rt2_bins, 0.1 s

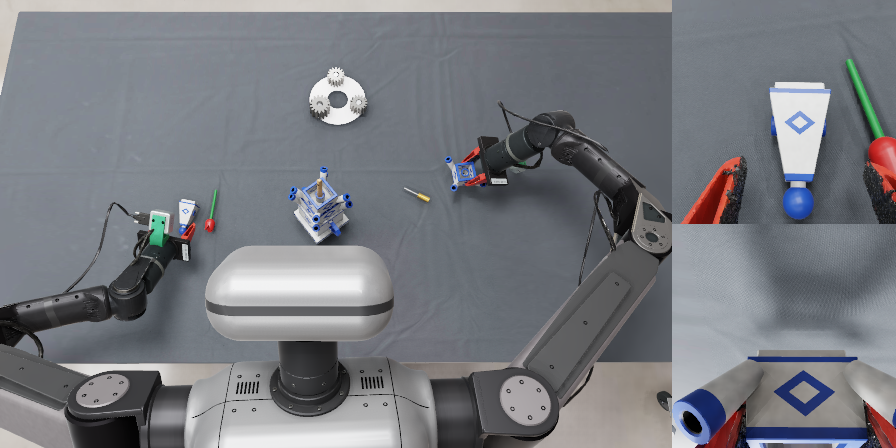R 493 -340 66, 2 42 -91, -99 -12 -7, 44. L 387 301 46, 78 -19 -60, -23 -97 1, 54. Camera 30 -19 1142, 31 -2 -95, -3 -100 1

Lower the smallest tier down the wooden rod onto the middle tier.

0 127 132 130 127 123 140 255 128 128 128 128 128 128 117
